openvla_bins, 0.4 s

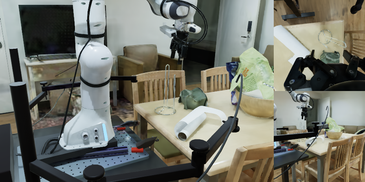R 206 -157 1301, -13 89 44, -27 -46 85, 88. Camera 571, 0 -95 -31

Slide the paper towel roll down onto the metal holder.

141 143 100 143 175 161 255
